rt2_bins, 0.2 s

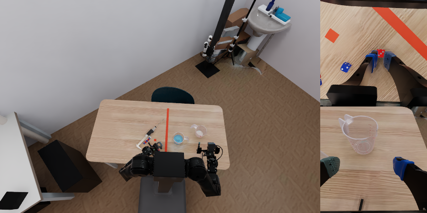R 238 -304 101, 87 3 -49, 3 -100 1, 95. L 183 69 17, 28 -36 -89, -79 -62 0, 13. Camera -121 39 1347, 47 2 -88, 5 -100 0

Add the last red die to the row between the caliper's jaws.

0 128 128 128 128 128 128 1 129 128 140 127 127 128 235
